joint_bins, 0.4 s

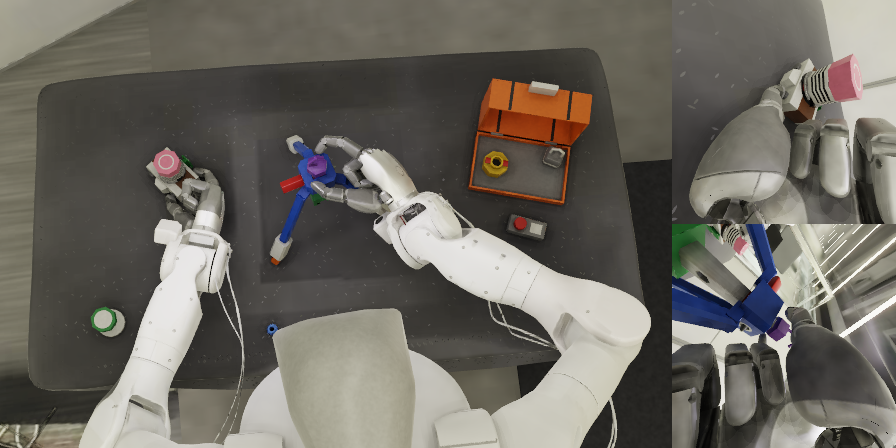R joints 57 -44 13 99 -64 -31 -1, 500 13 236, 21 95 -24, -98 20 -8, 49, tips -53 -68 198, -49 -125 197, -23 -77 97, -4 -81 91, 15 -88 82. L joints 23 -33 54 81 127 9 9, 562 287 27, 72 61 -32, 65 -76 2, 60, tips -51 64 200, -50 137 200, -21 75 100, -1 76 94, 18 83 84. Camera 75 26 1538, 24 -2 -97, -10 -100 0

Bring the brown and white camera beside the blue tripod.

129 119 130 135 131 131 128 138 128 128 128 128 128 128 128 128 128 128 128 128 128 128 128 127 123 130 142 130 132 137 111 128 128 128 128 128 128 128 128 128 128 128 128 128 128 128
